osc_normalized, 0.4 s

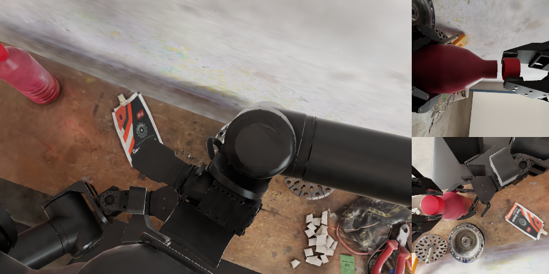R 198 23 270, 0 0 -100, 100 -6 0, 31. L 204 7 145, 42 -91 0, -91 -42 0, 70. Camera 166 21 982, 18 10 -98, 48 -88 0

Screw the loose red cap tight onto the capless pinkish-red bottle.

[0.005, 0.004, -0.052, 0.000, 0.000, 0.000, 1.00, 0.003, 0.002, -0.002, 0.000, 0.000, 0.000, 0.44]
